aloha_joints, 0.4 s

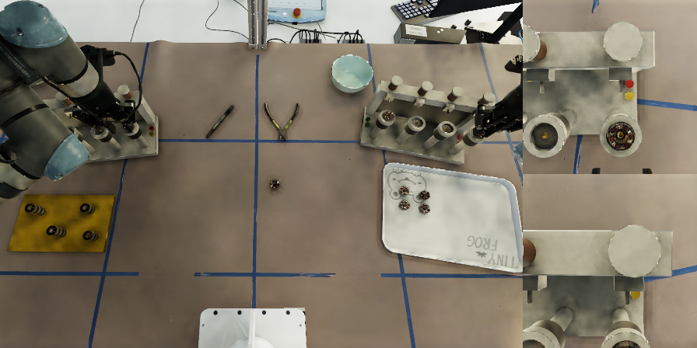R joints 69 -81 93 -82 131 41, 554 -601 146, 0 0 -100, -22 -98 0, 24. L joints -53 -117 -99 -86 -125 -54, 550 330 173, 0 0 -100, 11 -99 0, 39. Camera 186 -21 802, 35 0 -93, 0 -100 0
[-0.926, -2.050, -1.727, -1.503, -2.174, -0.946, 0.44, 1.203, -1.412, 1.617, -1.424, 2.281, 0.724, 0.28]

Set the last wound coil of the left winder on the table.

[-0.936, -2.086, -1.631, -1.556, -2.179, -0.943, 0.45, 1.212, -1.413, 1.628, -1.444, 2.284, 0.713, 0.00]
